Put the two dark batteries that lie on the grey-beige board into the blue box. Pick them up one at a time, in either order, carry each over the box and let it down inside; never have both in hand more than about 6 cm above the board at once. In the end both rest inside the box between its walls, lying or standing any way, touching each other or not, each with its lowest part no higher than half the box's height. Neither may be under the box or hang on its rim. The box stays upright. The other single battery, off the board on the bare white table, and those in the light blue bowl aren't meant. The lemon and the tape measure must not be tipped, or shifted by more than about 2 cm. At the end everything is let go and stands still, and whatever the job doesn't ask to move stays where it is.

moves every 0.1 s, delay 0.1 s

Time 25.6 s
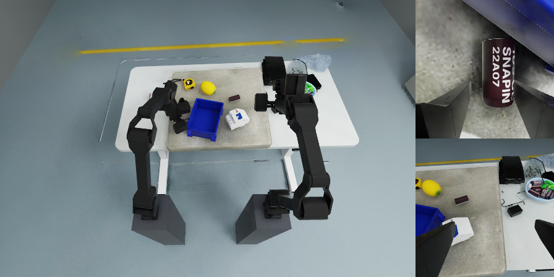C560 R565663390500564577600500500087 L466729407524597510538500407036

L502504496498501500489
L502505496498500500490
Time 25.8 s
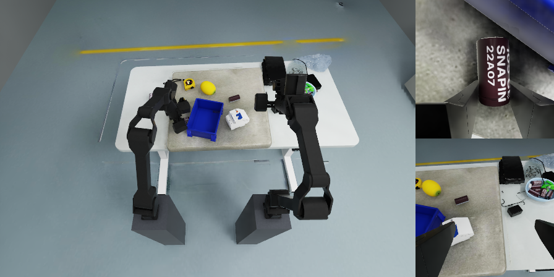C560 R565663390500564577600500500087 L466729408524597510537501407027

L501506496498500500490
L502505495498501500490
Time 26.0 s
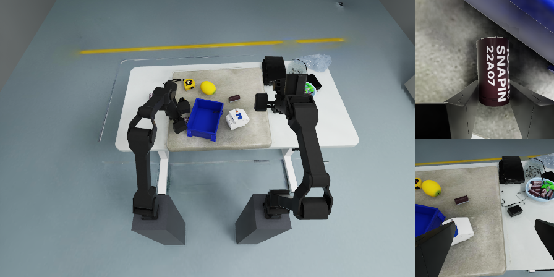C560 R565663390500564577600500500087 L466729408524597510537501407027

L502490496
L502476496
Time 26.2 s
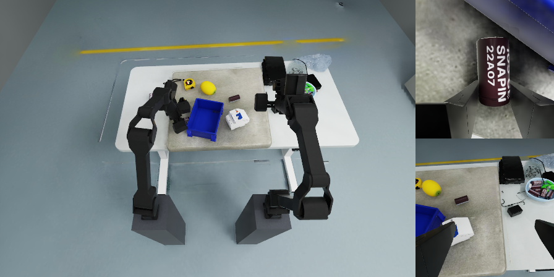C560 R565663390500564577600500500087 L466729407524597509537500407027

L502461497
L499452501
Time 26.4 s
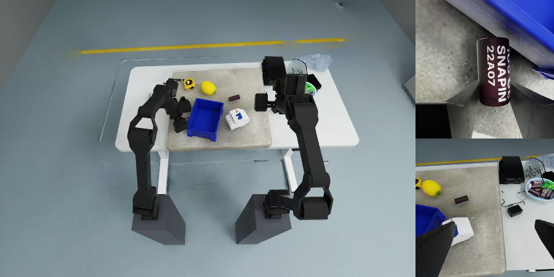C560 R565663390500564577600500500087 L467721406524597507536497407026

L499455500
L500461499
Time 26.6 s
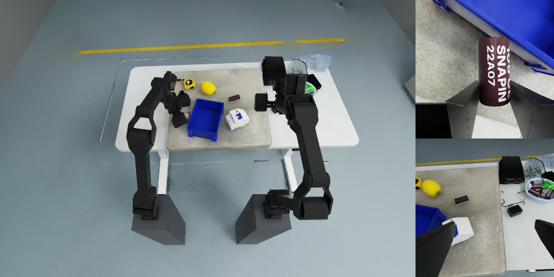C560 R565663390500564577600500500087 L467714406524597507536497407026

L500479500
L500493500
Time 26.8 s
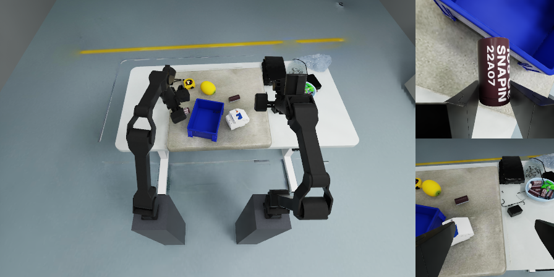C560 R565663390500564577600500500087 L467707407524597507536497407026

hold
hold
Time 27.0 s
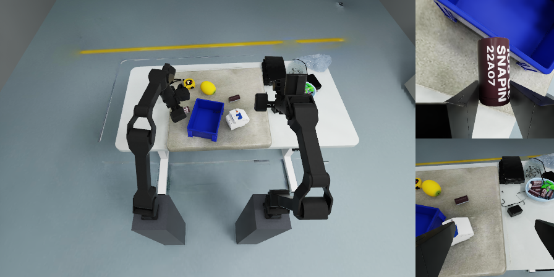C560 R565663390500564577600500500087 L467706407524597507536497407026

hold
L509502505503503502490
L531506516509509505490
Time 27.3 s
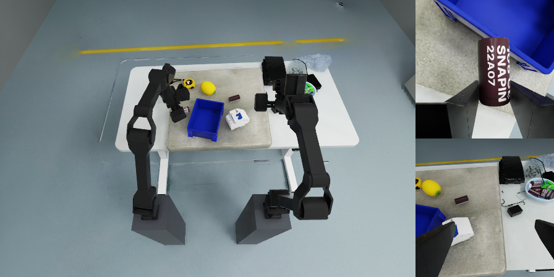C560 R565663390500564577600500500087 L467706407524597507536498407026

L560507526516515508490
L578506529521518508490
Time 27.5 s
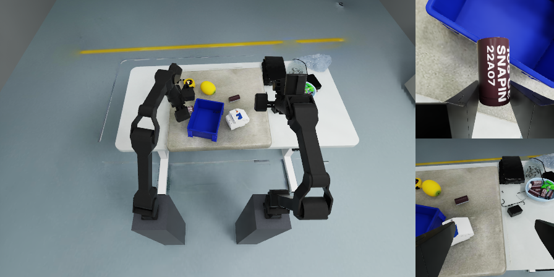C560 R565663390500564577600500500087 L475708411521597512528506404026

L578503522520517507490
L556500513514511504490
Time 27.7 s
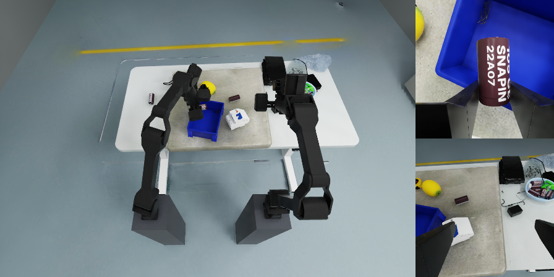C560 R565663390500564577600500500087 L495710418517595526511525404026

L522500505506504502490
L503500501
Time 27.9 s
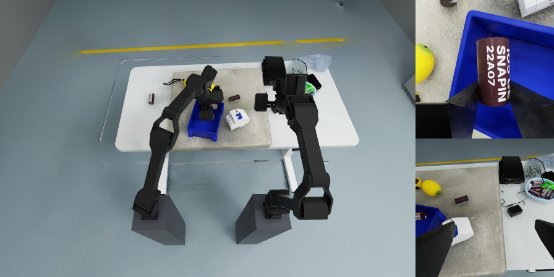C560 R565663390500564577600500500087 L501710419516594530507529405026

L498500501
hold
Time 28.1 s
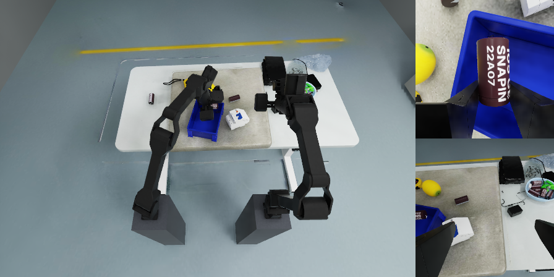C560 R565663390500564577600500500087 L500710419516594530507530405026

hold
hold
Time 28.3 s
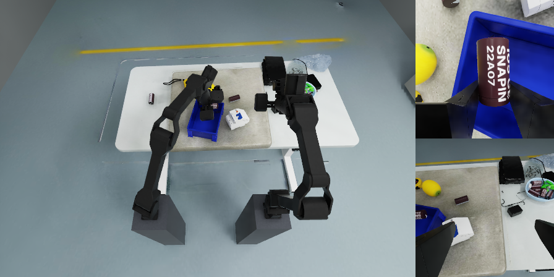C560 R565663390500564577600500500087 L501710419516594531507530405026

hold
L501506501499500500490
L502511503498500501490
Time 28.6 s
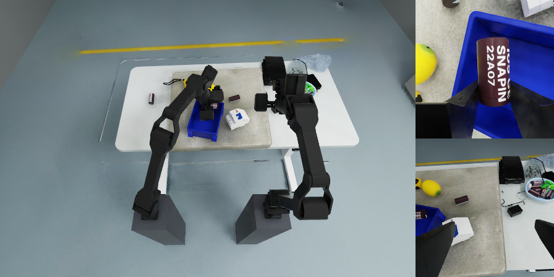C560 R565663390500564577600500500087 L501710419516594530507530405026

L503514504
L503513504498501501490
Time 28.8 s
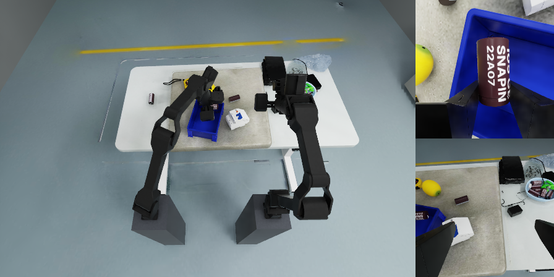C560 R565663390500564577600500500087 L501713420515594529507528404026

L503514503497501501490
L503513503
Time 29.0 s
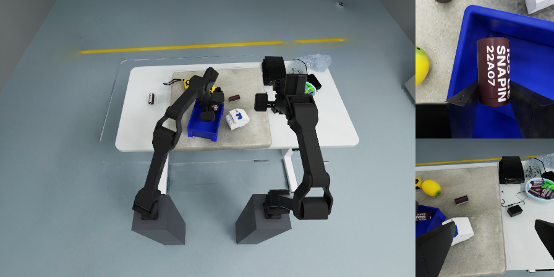C560 R565663390500564577600500500087 L502716421515595527506526404026

L502513502498500501490
L502515501
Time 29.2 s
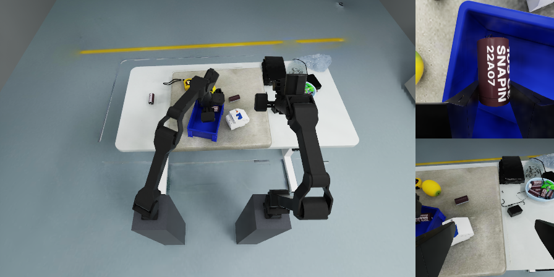C560 R565663390500564577600500500087 L502718421514596526506525403026

L501515500498500501490
L501515499
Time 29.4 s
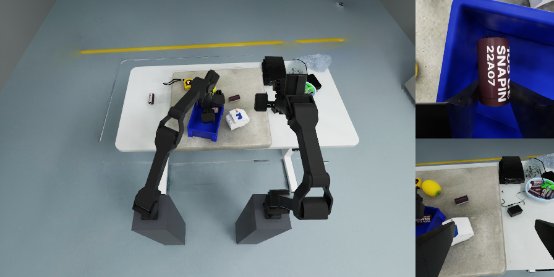C560 R565663390500564577600500500087 L502721421514596525506524403026

L500515500499500501490
L500515500498500501490
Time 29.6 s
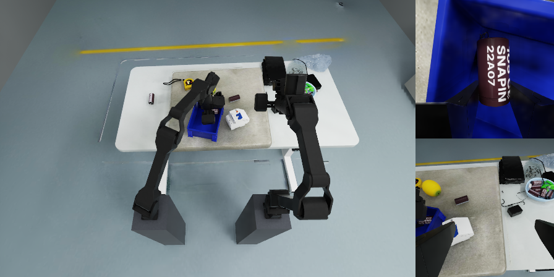C560 R565663390500564577600500500087 L502724421513596524505523403026

L500514500
L500513500
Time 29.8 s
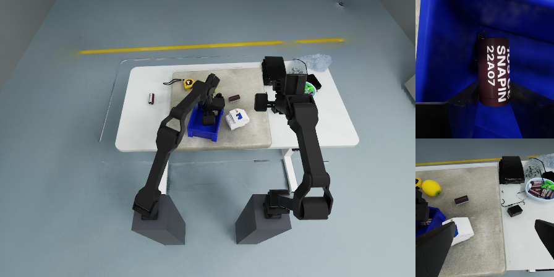C560 R565663390500564577600500500087 L502727421513597523505522403026

L500511500499500501490
L501511499
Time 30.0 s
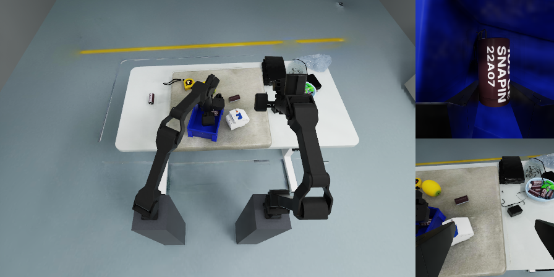C560 R565663390500564577600500500087 L502727421513596523506523403026

L500510499498500501519
L499509498498500501519
